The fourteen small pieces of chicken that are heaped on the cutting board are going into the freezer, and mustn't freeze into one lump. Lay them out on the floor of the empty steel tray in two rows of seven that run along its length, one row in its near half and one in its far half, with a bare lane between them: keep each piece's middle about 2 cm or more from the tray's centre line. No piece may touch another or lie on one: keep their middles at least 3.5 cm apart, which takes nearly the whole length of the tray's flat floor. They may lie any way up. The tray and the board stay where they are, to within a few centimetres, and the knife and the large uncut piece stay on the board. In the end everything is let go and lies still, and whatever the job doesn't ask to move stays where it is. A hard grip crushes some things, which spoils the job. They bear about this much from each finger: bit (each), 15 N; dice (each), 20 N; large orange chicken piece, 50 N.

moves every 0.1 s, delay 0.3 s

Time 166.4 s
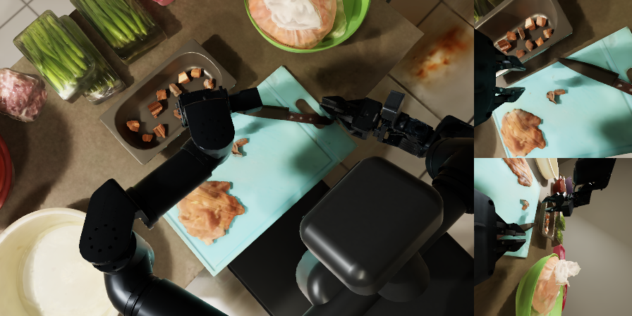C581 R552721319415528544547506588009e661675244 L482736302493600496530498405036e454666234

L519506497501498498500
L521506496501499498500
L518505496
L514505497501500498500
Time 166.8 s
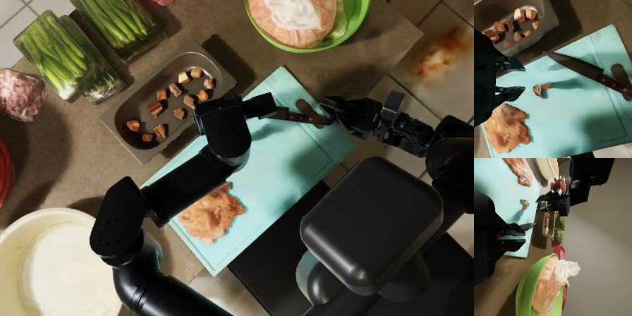C581 R552721319415528544547506588009e661675244 L491739301497600498533499406035e456670236

L511504498
L510503498501499499500
L510502499
L510502498500500498500
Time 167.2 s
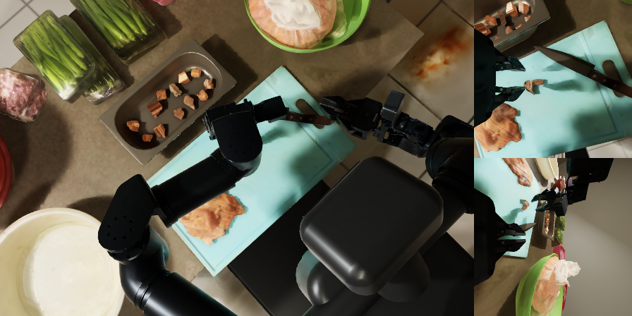C581 R552721319415528544547506588009e661675244 L496741299498600499534499406035e458673236

L509503498
L507502499
L505501499
L503500500e502506499
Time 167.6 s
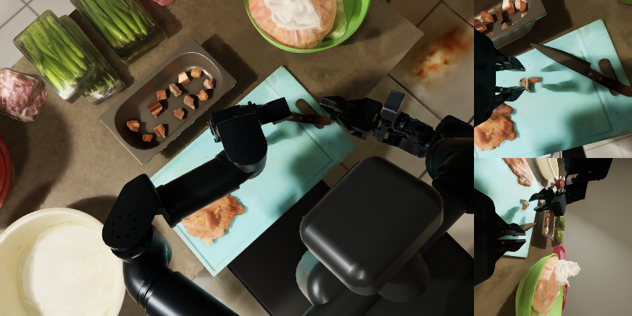C581 R552721319415528544547506588009e661675244 L498741299500600499535500406035e459674237

L502500500e501505498
L503502499
hold
hold
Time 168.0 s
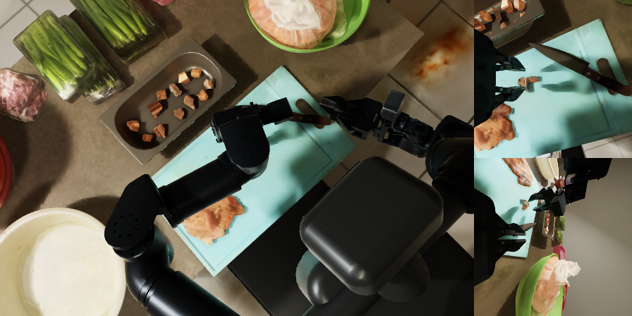C581 R552721319415528544547506588009e661675244 L499742299500600499535500406035e459675237

hold
hold
hold
L503503501
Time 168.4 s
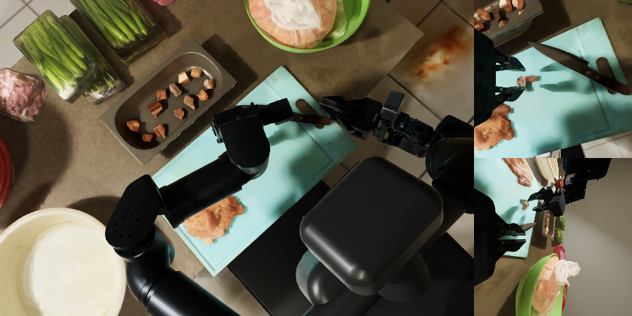C581 R552721319415528544547506588009e661675244 L500742299500600499535499406035e460676237

L505505502
L509511503
L511516504
L510519502
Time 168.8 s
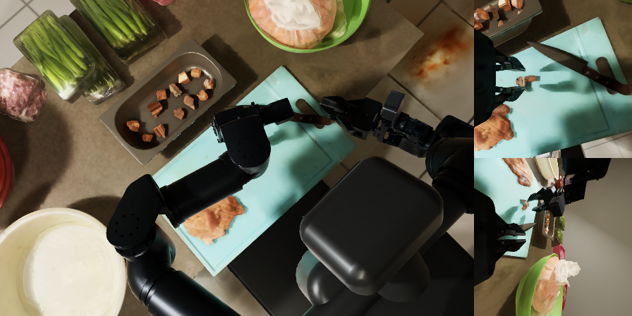C581 R552721319415528544547506588009e661675244 L501742299500600499534499406035e461677237

L506519501
L503514499
L501510499
L500505500501499500495e502508496
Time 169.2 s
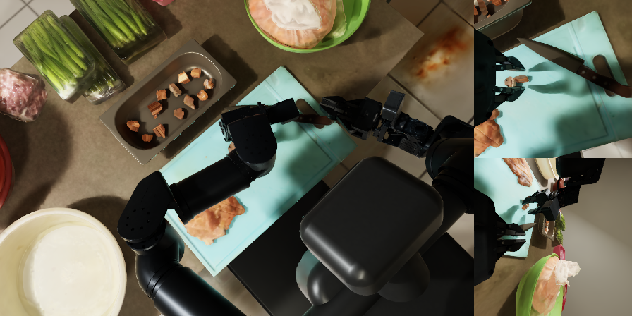C581 R552721319415528544547506588009e661675244 L504749301500600500534500406035e464680238

L500502499501499500495e502506497
L500501498499500500491
L500500499499500500491
L499500500500500500491
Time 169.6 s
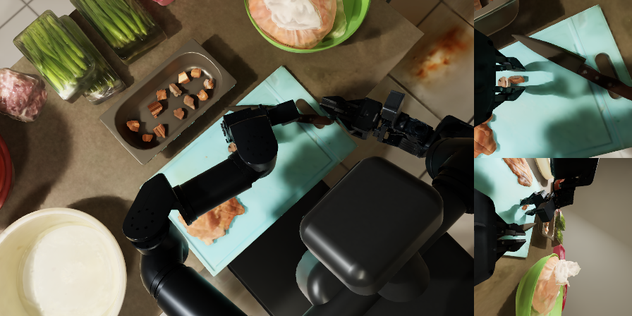C581 R552721319415528544547506588009e661675244 L505751301500600500535500406032e465683238

L500500499500500500491
L500500500500500500491
L500500500500500500491
L500500500500500500492
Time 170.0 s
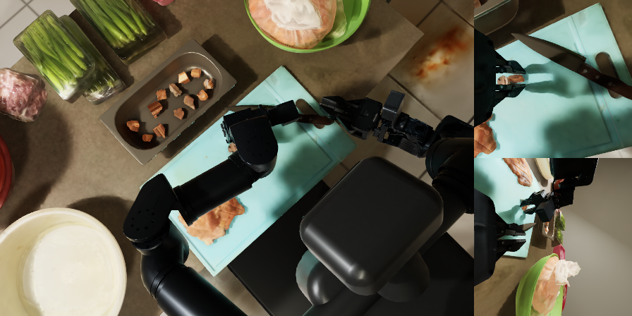C581 R552721319415528544547506588009e661675244 L505751300500600500535500406020e465683238

L500500500500500500494
L500500500500500500495
L500500500500500500495
L500496500500500500506
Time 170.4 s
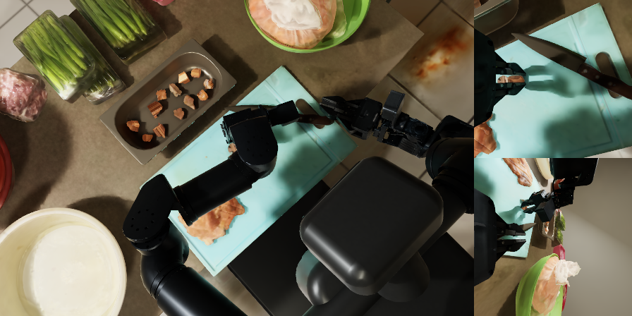C581 R552721319415528544547506588009e661675244 L505751300500600500535500406015e465683238

L500493500
L498485500500501500500
L496479500500503500500
L489476502501507501500
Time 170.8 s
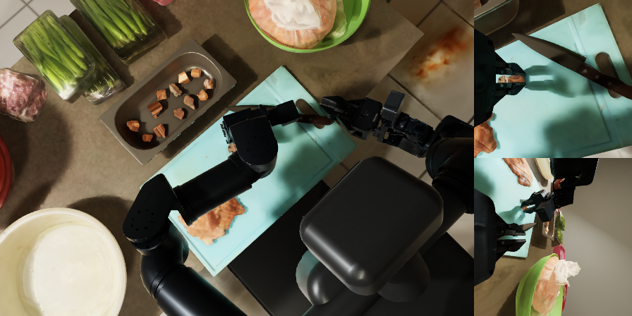C581 R552721319415528544547506588009e661675244 L505750300500600500535500406015e464682238

L484477503502511501500
L477480502501514501500
L474482502501517501500
L472482502501517502500
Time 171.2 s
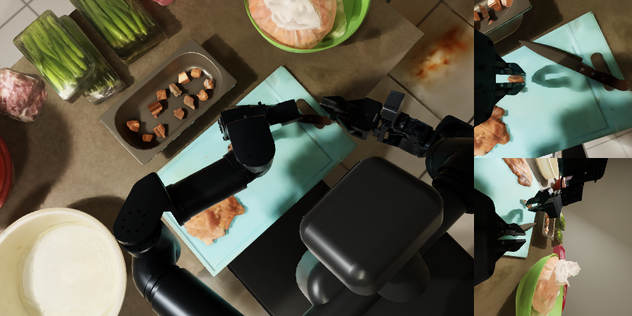C581 R552721319415528544547506588009e661675244 L502742300500600500525500403015e460676236

L472482502501517502500
L474484502501516501500
L475485502501514501500
L481489502501510501500
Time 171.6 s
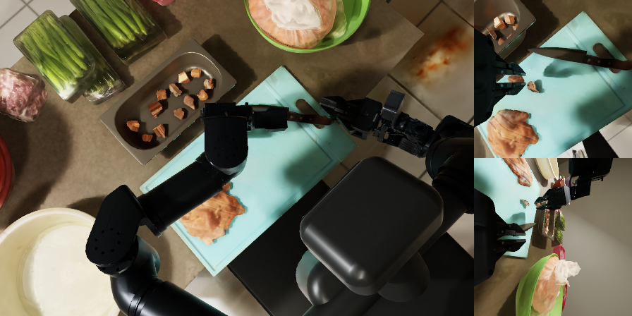C581 R552721319415528544547506588009e661675244 L492736301499600501500501400015e452670230

L487492502501506501500
L493496501
L496498501
hold
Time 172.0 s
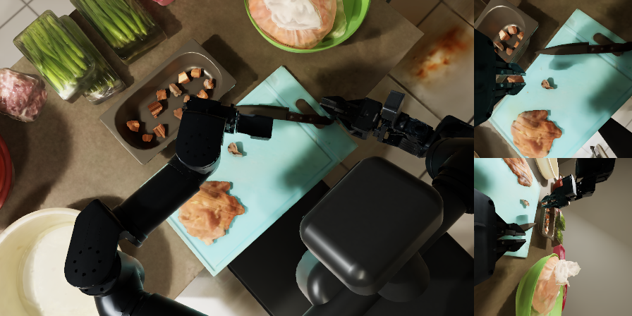C581 R552721319415528544547506588009e661675244 L485732301498600502484501401015e448665226

hold
L494499502501502501500
L490499504501505501500
L477500507502510502500
L468501509502513502500
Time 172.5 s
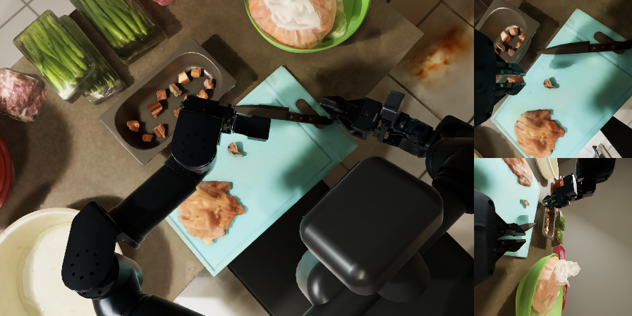C581 R552721319415528544547506588009e661675244 L484731302498600503481502402015e447663224

L461500509503514503500
L461500510503515504500
L470500507502511503500
L470500508502511503500
